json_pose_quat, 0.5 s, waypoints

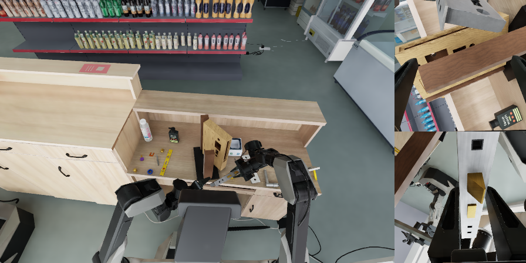R 367 -168 196, 9 53 -84, -80 -46 -38, 24. L 304 -21 213, 60 -72 -35, -9 37 -93, 89. Camera -59 5 1013, 65 1 -76, 1 -100 0
{"right": {"position": [0.367, -0.168, 0.196], "rotation": [0.268, -0.852, 0.442, 0.084], "gripper": 0.024}, "left": {"position": [0.304, -0.021, 0.213], "rotation": [0.239, -0.215, 0.792, -0.520], "gripper": 0.089}}

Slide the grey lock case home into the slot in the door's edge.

{"right": {"position": [0.373, -0.185, 0.211], "rotation": [0.299, -0.891, 0.338, -0.038], "gripper": 0.000}, "left": {"position": [0.318, -0.043, 0.221], "rotation": [0.238, -0.261, 0.774, -0.525]}}
